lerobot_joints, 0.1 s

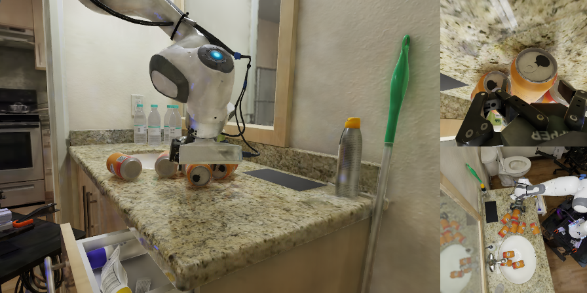R joints -67 34 -2 -103 46 116 -132, 351 -507 42, 53 37 -76, -55 83 2, 83. Camera -294 -838 211, 92 38 -15, 38 -92 3
{"j1.pos": -66.8, "j2.pos": 34.2, "j3.pos": -2.2, "j4.pos": -102.8, "j5.pos": 46.4, "j6.pos": 115.8, "j7.pos": -132.3, "grip.pos": 99}

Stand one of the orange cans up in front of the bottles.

{"j1.pos": -66.1, "j2.pos": 35.0, "j3.pos": -1.8, "j4.pos": -103.4, "j5.pos": 47.9, "j6.pos": 118.9, "j7.pos": -133.2, "grip.pos": 99}
